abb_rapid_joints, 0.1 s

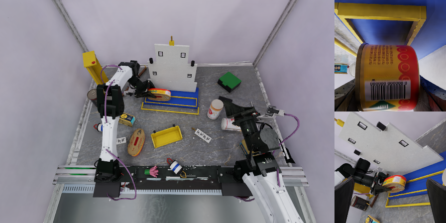R joints 11 15 16 6 2 53, 247 -234 269, 98 15 12, 18 -59 -79, 83. L joints -8 144 125 -73 30 -91, 459 127 59, -10 -50 -86, 99 -12 -5, 43. Camera -108 16 857, 49 3 -87, 1 -100 -3
T_ROB_R: MoveAbsJ [11.3,14.6,15.7,5.9,2.4,52.5], vmax, fine, tool0;
T_ROB_R: g_MoveTo 83.2;
T_ROB_L: MoveAbsJ [-7.9,144.3,125.2,-73.1,30.2,-90.6], vmax, fine, tool0;
T_ROB_L: g_MoveTo 43.2;

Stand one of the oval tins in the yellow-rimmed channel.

T_ROB_R: g_MoveTo 83.9;
T_ROB_L: MoveAbsJ [-8.1,145.6,124.3,-72.5,28.8,-90.3], vmax, fine, tool0;
T_ROB_L: g_MoveTo 0.0;
